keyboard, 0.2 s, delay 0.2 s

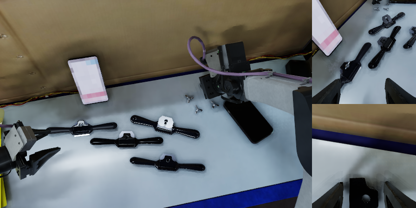R 169 725 404, -19 86 48, 93 0 37, 44. L -262 629 185, 74 44 51, 57 -1 -82, 49. Camera 739, 0 91 42, 100 0 0

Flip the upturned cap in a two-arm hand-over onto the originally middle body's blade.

R> d2 s5 x1 L> x1
